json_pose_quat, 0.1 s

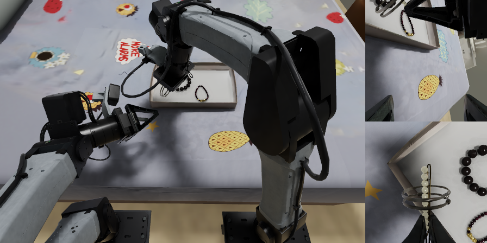R 373 53 117, 12 20 -97, 81 -58 -2, 6. L 248 103 141, 53 -77 -35, -15 -49 86, 64. Camera -3 10 564, 50 1 -87, 1 -100 0
{"right": {"position": [0.373, 0.053, 0.117], "rotation": [0.061, -0.884, -0.452, -0.101], "gripper": 0.006}, "left": {"position": [0.248, 0.103, 0.141], "rotation": [0.499, 0.817, 0.076, 0.279], "gripper": 0.064}}

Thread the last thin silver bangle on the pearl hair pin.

{"right": {"position": [0.388, 0.065, 0.109], "rotation": [0.049, -0.907, -0.402, -0.117], "gripper": 0.001}, "left": {"rotation": [0.499, 0.817, 0.075, 0.278]}}
